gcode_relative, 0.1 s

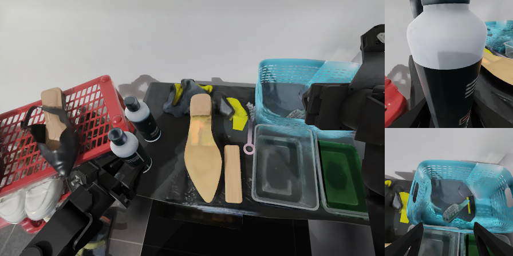R 550 -124 170, 71 6 -71, 9 -100 0, 65. L 421 249 65, 89 -40 -20, -41 -91 0, 46. Camera 310 66 480, 44 13 -89, 14 -99 -8

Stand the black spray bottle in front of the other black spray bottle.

T1 G91 G1 X0.0 Y0.0 Z0.0 A0.0 B0.0 C0.0 S66.0
T2 G91 G1 X0.0 Y0.0 Z-2.9 A0.0 B0.0 C0.0 S30.1
